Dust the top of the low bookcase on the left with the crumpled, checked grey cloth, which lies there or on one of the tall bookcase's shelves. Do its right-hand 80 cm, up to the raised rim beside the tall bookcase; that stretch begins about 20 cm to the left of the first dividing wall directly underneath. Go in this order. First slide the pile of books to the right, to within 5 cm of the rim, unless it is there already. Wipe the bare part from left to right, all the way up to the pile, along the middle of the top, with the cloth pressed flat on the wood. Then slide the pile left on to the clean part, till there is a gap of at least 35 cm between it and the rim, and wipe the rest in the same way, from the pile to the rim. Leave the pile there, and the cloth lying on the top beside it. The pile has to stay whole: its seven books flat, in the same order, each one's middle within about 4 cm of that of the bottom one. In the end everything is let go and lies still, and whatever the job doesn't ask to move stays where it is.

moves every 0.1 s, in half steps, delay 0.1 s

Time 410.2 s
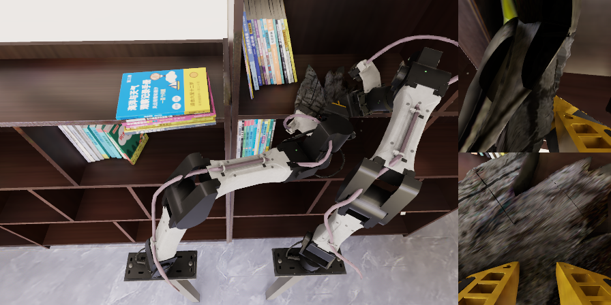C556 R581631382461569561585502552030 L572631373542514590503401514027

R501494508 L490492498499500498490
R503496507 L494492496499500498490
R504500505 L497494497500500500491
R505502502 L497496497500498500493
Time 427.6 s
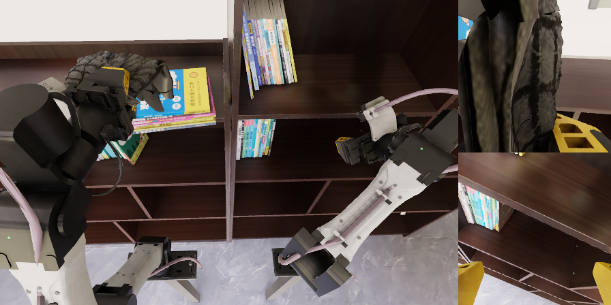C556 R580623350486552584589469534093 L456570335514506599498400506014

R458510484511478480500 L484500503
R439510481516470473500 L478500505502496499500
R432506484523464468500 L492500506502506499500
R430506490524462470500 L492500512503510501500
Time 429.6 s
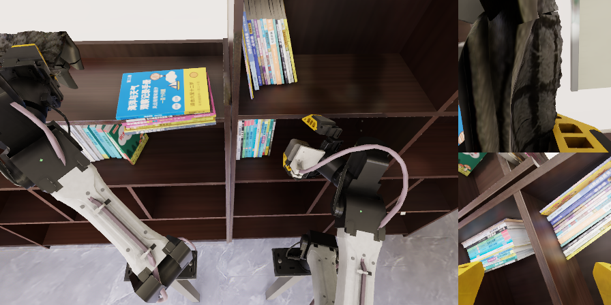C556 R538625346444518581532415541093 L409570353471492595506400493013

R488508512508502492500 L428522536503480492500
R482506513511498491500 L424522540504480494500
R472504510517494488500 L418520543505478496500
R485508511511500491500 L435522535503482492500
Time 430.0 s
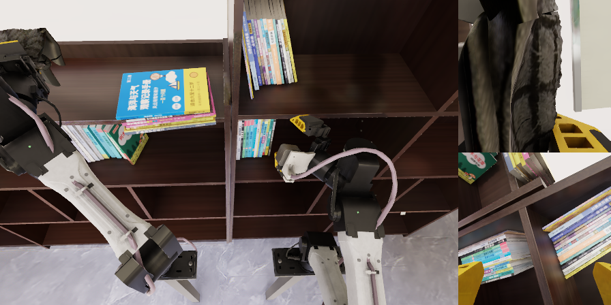C556 R532625346437514577525411537093 L396573358462490592508401492013

R483510512510500489500 L433528536500482491500
R480504513514498487500 L430522540504482494500
R471504513518492486500 L420522546505480496500
R483510516512498488500 L436526539501484493500
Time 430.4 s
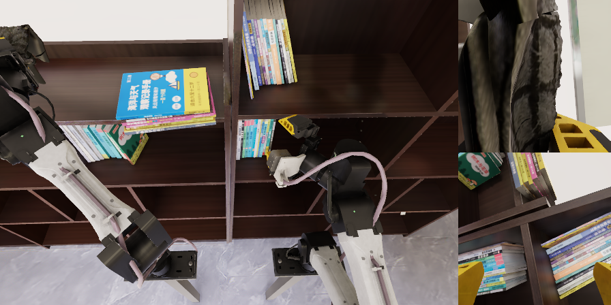C556 R526624346431510572518406530093 L386574364454487588509401490013

R480516520510498489500 L435530540501484493500
R474512520512496488500 L435522542505482498500
R467512519513492485500 L425524548504482498500
R478514519510498487500 L439528540499484494500
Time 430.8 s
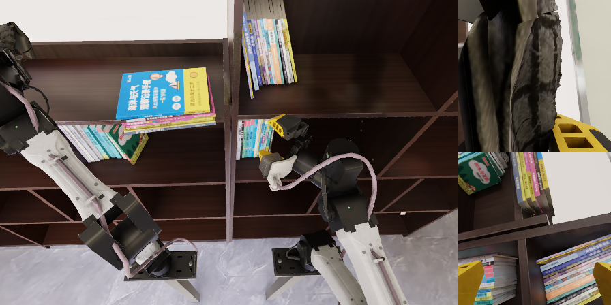C556 R520624346425506566511403521093 L375577369448485584511401489013

R477514521510496489500 L439524540500484496500
R469510523515494489500 L442504541506484504500
R459512525515490489500 L435498546507482506500
R470516522509494490500 L449504538503486503500
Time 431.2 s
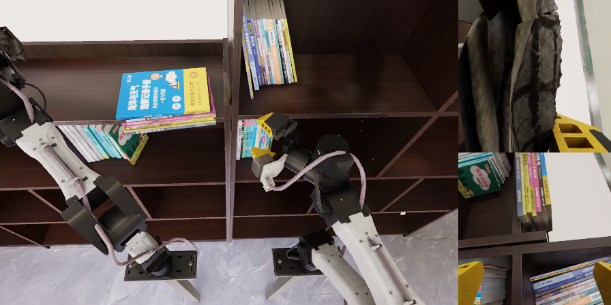C556 R514624347420504560505401513093 L364583376441486580510401490013

R470516526508496492500 L447508539503486503500
R463510530510494493500 L444502542506486504500
R453512532508490494500 L437502550507484506500
R466514528504494494500 L451508542503488503500
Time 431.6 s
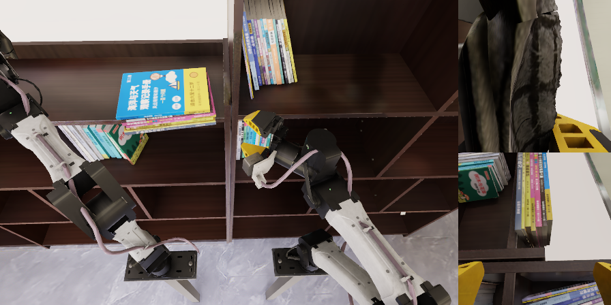C556 R507625350416502554501400505093 L354587381437484576513401489013

R473508523505496496500 L449512542503488501500
R476498519506496499500 L446504546504486505500
R473494518506496499500 L438502552505484507500
R480498515504498498500 L453510543503488503500
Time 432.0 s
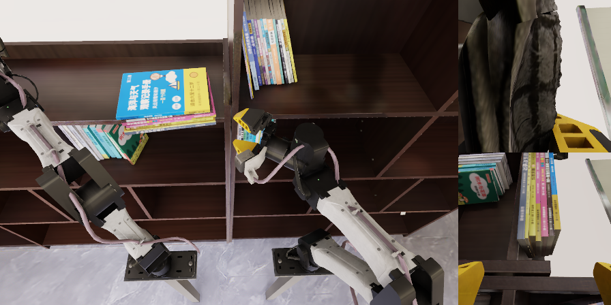C556 R502627353414502550499400502093 L344590388432482571515402489013

R490494511 L455514542503488503500
R497486508 L458504538504488505500
R498482505 L461500539504488505500
R499484507 L466504537503490503500
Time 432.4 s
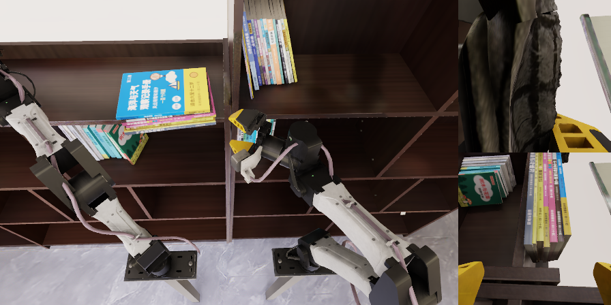C556 R500629354413504549497400503093 L336593393429481567516402489013

R501484506 L473504534503492503500
R501484506 L482502528503494503500
R502484504 L487500525503494503500
R502488505 L489498525
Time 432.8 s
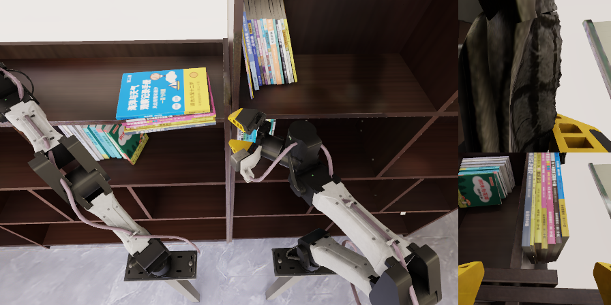C556 R499628354413503548498400502093 L331595396426480565518402489013

R502496505 L491498524
R502500504 L489500525
L489502525503496501500
L489506525
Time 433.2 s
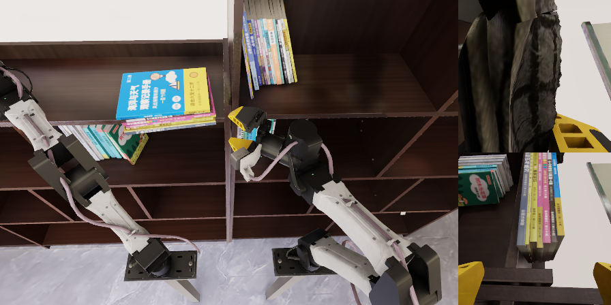C556 R499627355413502549498400501093 L329595397426478563519403489013

L494508520
L498506521
L502502519
L503500516
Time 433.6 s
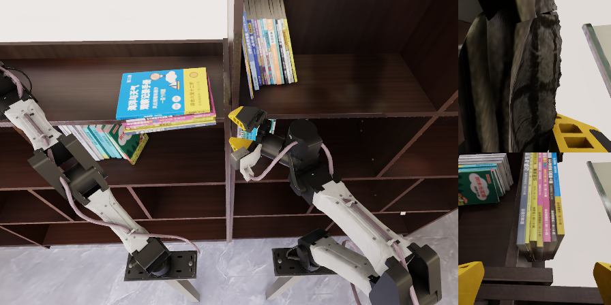C556 R500627355413502550498400501093 L327595398425478562520403488013

L504502518
L504504518
L503506516
L501506508
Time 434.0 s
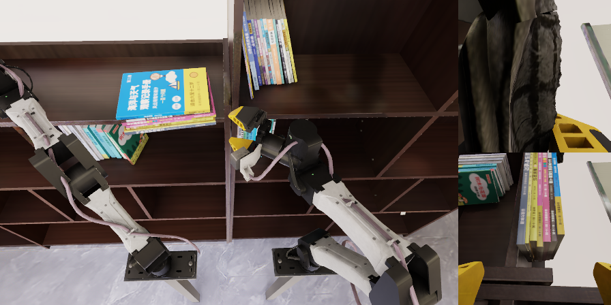C556 R500627355413502550498400501093 L328595399425477562520403488013

hold
hold
hold
hold
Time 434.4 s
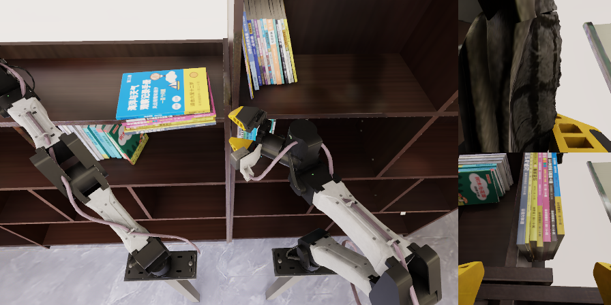C556 R500627355413502550498400501093 L328596400425478562519403488013

hold
L510510498499500498500
L522522495
L543542489495500493500
L566542482493500490500
L565500473
L574482469503500497500
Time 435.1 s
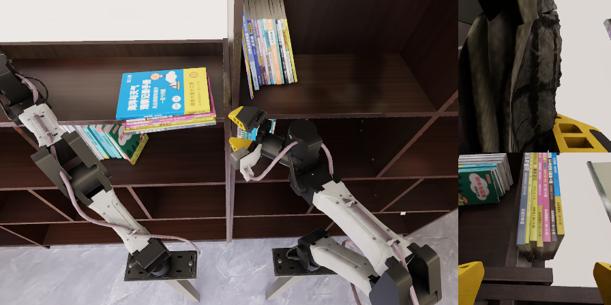C556 R500627355413502550498400501093 L332608401424486563513401494013

L579490465501500493500
L575500467500498491500
L578506468498498486500
L578518468497498477500
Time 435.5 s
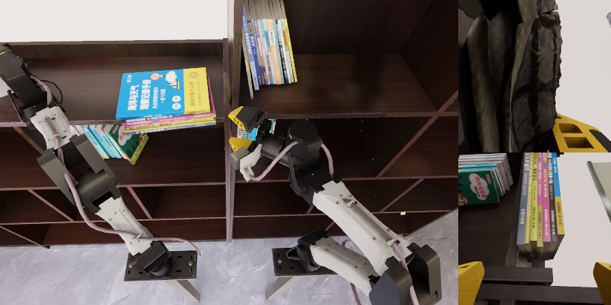C556 R500627355413502550498400501093 L343610398423491564509400497013

L565514469497498479500
L555514471498498475500
L551522471494498466500
L546530471491496460500
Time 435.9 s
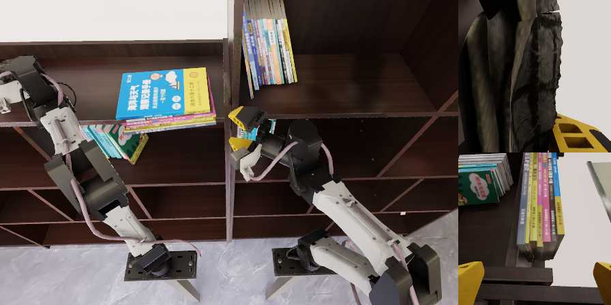C556 R500627355413502550498400501093 L352616396423507564496400506013

L543520474494496461500
L504498481497496464500
L474474485504496470500
L463478497507498475500
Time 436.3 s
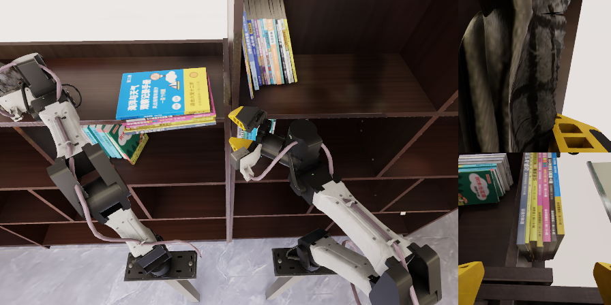C556 R500627355413502550498400501093 L357624393427532560473405518013

L453510497502498475500
L456524500498498477500
L461516500500498480500
L469506499502500484500
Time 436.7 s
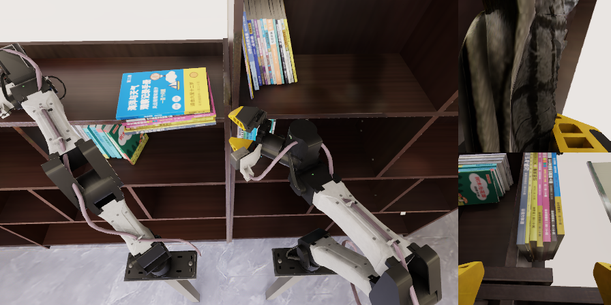C556 R500627355413502550498400501093 L351624393430542558462410521013

L474506496502500486500
L479508496504498489500
L481510496503498488500
L480512494501498487500
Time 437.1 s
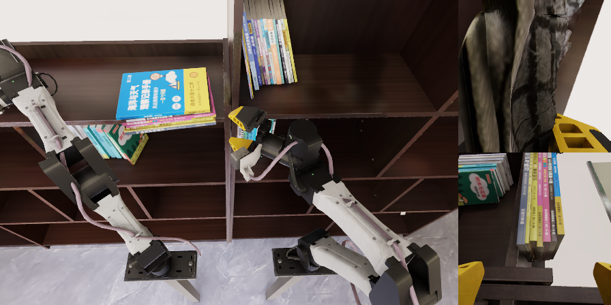C556 R500627355413502550498400501093 L348624394432546557459412522013

L475514493501498487500
L473516494501498487500
L480518494501496488500
L484518494502496490500
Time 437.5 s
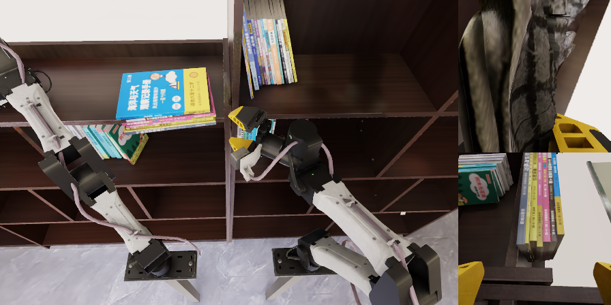C556 R500627355413502550498400501093 L346624394434549557456413523013

L489518494503496492500
L489518494501498493500
L488518492501498493500
L488518492501498493500
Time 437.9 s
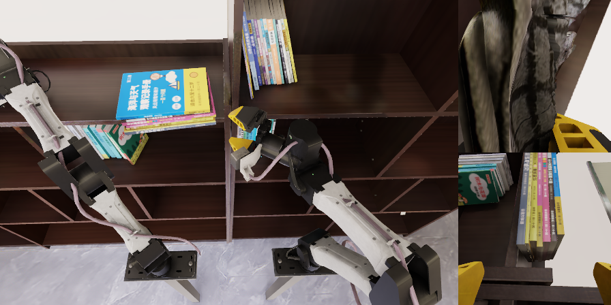C556 R500627355413502550498400501093 L345624394434549557455414523013

L490518493501496493500
L494518496499498494500
L495516498
L497514499
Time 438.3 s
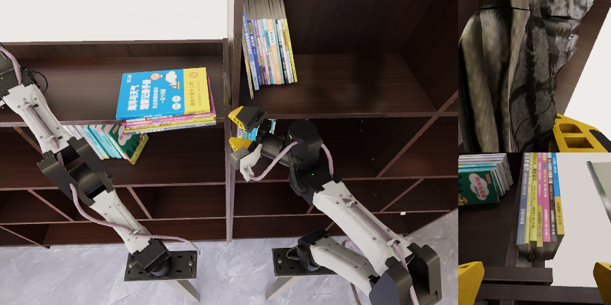C556 R500627355413502550498400501093 L344624393435550558453414521013

L497512499
L497512499
L500512500
L500510500
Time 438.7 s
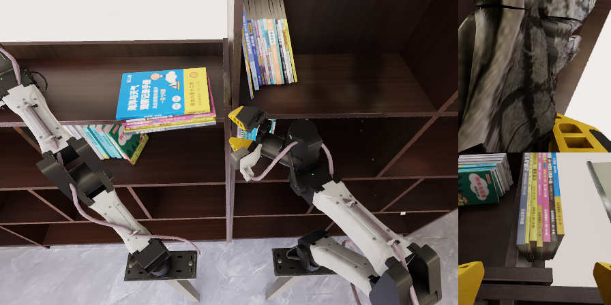C556 R500627355413502550498400501094 L344624393435550558453414521013

L500510500
L500510500
L500508500
L500508500
L500508500
L500506500
L500506500
L498506501
L498504501
L498504501
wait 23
L496502495500496500509
L492502492499494498500
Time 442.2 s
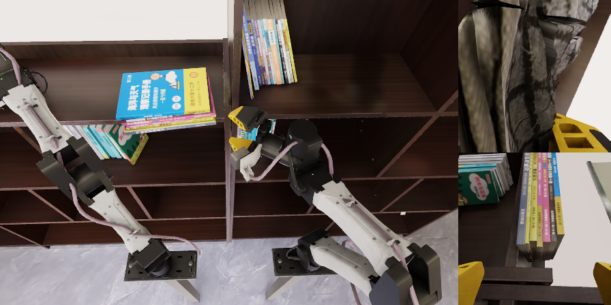C556 R500627355413502550498400501094 L344625393436550558452415521014

L483508481498486496500
L474502472498480496500
L477498473501482497500
L474504472500482496500
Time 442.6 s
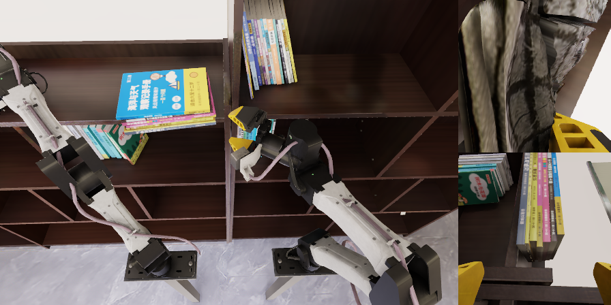C556 R500627355413502550498400501094 L343627392435553554450416521014

L476512471499482492500
L478512475497484493500
L481518478496486491500
L482524479496488491500
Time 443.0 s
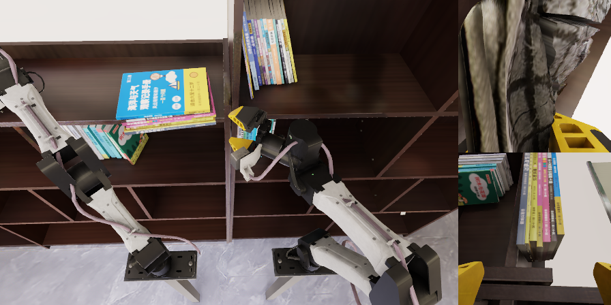C556 R500627355413502550498400501094 L341627391434554551447417519014

L485530480495488489500
L485532480495488489500
L484534483495490489500
L484538483492490488500
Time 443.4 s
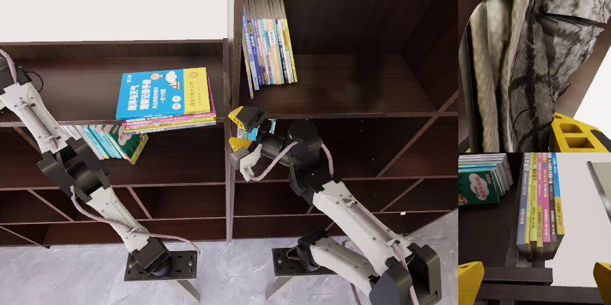C556 R500627355413502550498400501094 L341628390434556550444419518014

L484536483493490490500
L485534485494490492500
L485530485497492493500
L491512489498494496500
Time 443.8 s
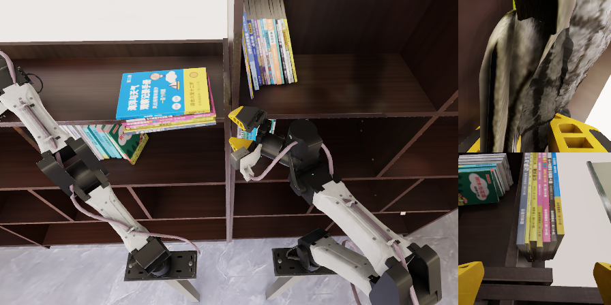C556 R500627355413502550498400501094 L341631389436561547441422520013

L491512489498494496500
L490510491
L490508491
L490508491
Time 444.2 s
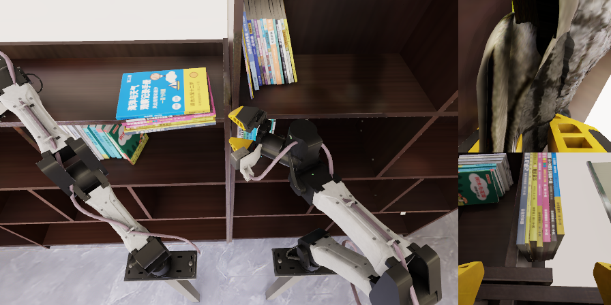C556 R500627355413502550498400501094 L341631389436561547440422518013

L490508491
L490508491
L490508493
L490508491
L490508493
L492508492
L492508492
L493508494
L493508494
L493508494
L493508494
L493508494
L493508494
L493508494
L493508494
L498510496498500501505
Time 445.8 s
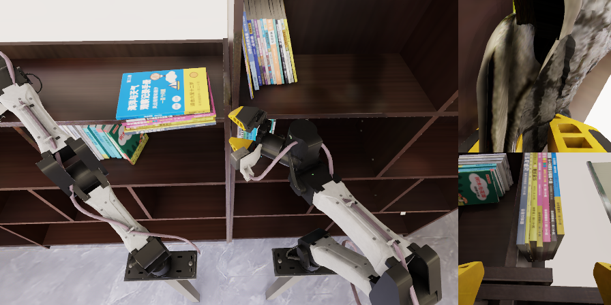C556 R500627355413502550498400501094 L340631389436561547440422518012

L504512498
L519516503497506497500
L535516509494510496505
L555512520497516497500
